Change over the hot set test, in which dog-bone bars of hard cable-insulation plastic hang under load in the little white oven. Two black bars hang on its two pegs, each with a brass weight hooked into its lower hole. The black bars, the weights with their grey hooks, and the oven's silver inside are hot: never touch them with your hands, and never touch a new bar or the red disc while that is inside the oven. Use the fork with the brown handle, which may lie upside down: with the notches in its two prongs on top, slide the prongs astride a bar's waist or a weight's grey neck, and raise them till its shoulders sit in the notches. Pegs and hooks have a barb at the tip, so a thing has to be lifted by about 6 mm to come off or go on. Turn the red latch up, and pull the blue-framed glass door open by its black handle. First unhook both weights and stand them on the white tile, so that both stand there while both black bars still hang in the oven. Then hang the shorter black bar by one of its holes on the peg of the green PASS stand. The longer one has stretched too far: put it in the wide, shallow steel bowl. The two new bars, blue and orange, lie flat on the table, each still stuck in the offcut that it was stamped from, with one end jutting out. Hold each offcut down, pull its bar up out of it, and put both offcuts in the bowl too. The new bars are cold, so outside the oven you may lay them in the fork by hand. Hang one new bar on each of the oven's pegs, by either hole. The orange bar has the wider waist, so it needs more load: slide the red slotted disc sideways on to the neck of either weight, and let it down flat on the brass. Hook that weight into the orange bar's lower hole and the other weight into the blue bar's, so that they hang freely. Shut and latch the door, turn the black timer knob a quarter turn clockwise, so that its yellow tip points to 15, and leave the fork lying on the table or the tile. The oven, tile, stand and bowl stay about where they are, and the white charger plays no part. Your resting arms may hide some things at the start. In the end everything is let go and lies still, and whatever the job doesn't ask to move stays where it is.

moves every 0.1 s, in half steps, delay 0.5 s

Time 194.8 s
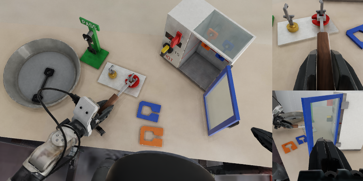C570 R565629273426509566567502574000e583601211 L480660300559542569576501435018e430630229

hold
L504490497500494502490
L505480495500490502490
L507468495500492500490
L502462498
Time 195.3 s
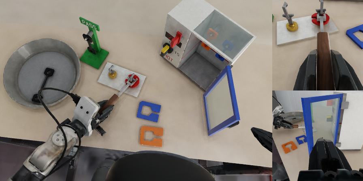C570 R565628273426509566567502574000e583601211 L480660300559542569576501435018e430630229

L504464501
L507464503502502500490
L532478507502512500490
L555484511504520499490
